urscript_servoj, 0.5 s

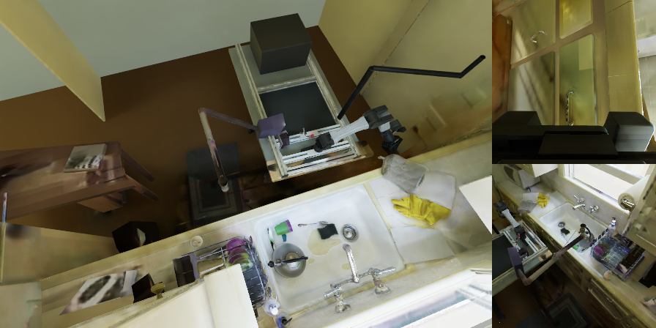R joints 89 153 94 9 47 -30, 146 512 -89, 74 42 -52, 58 -2 81, 37. Camera 452 -618 1313, -36 12 -93, 31 95 0
servoj([1.5600, 2.6765, 1.6444, 0.1486, 0.8273, -0.5280])
rq_move(128)

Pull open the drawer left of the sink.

servoj([1.5584, 2.7170, 1.6475, 0.1426, 0.8365, -0.5427])
rq_move(123)
